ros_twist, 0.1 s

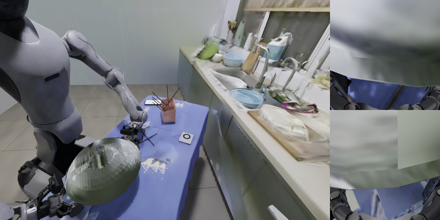R 361 -232 30, 40 82 -40, 90 -43 2, 121. L 406 37 29, 13 -91 -40, -99 -13 -3, 121. Camera 829 -367 706, -32 76 -57, 92 39 0

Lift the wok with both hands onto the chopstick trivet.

right_twist: {linear: {x: 0.003, y: 0.004, z: 0.083}, angular: {x: -0.03, y: -0.05, z: 0.03}}
right_gripper: {position: 0.121}
left_twist: {linear: {x: 0.000, y: 0.004, z: 0.082}, angular: {x: 0.04, y: -0.02, z: -0.01}}
left_gripper: {position: 0.121}
